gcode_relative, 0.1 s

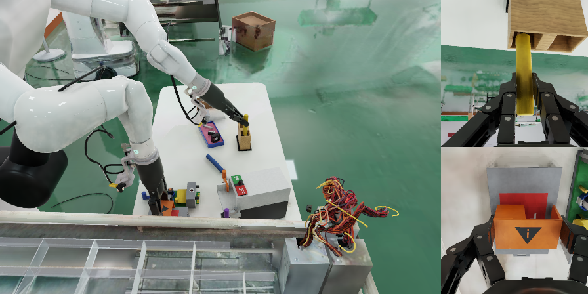R 395 -162 68, 8 2 -100, -3 100 1, 69. L 648 244 131, 66 19 -73, -27 96 0, 18. Camera 623 -801 876, -5 77 -64, 100 6 -1

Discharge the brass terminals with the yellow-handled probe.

T1 G91 G1 X-0.7 Y0.5 Z0.2 A0.2 B0.2 C0.3 S95.9
T2 G91 G1 X-0.2 Y-0.1 Z14.2 A0.0 B0.0 C0.0 S0.0
